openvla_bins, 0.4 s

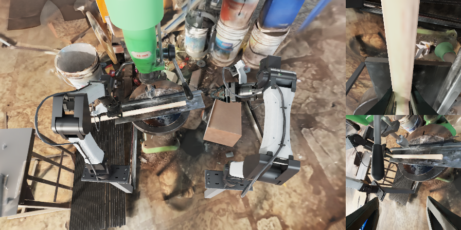R 170 -77 707, -74 1 67, 67 -7 74, 60. L -279 -3 1002, 16 46 87, -21 -85 49, 19. Camera 901, 0 -48 -88

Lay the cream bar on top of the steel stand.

128 128 128 128 128 128 156 84 132 108 128 129 128 0
